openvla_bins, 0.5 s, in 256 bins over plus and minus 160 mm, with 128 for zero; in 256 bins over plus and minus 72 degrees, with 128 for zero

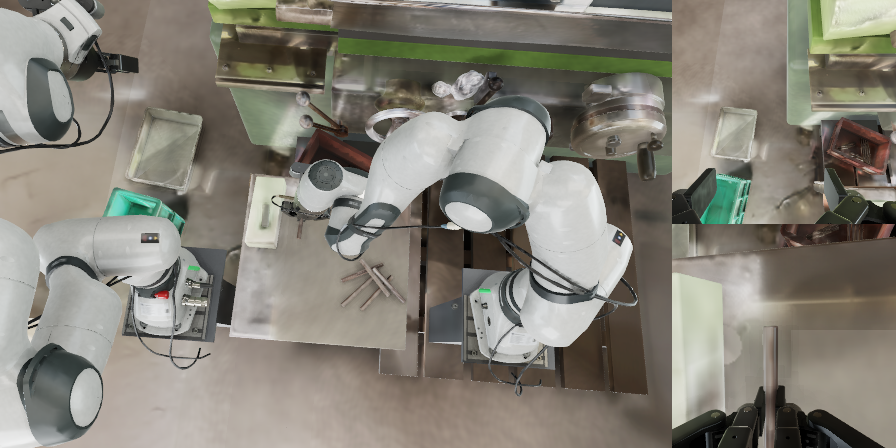R -95 -19 1249, -21 23 95, 97 16 18, 12. L -442 -311 884, 3 -24 97, 100 8 -1, 89. Camera 1242, 1 -26 -97

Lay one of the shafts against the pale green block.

127 129 133 128 128 128 0 128 128 128 128 128 128 254
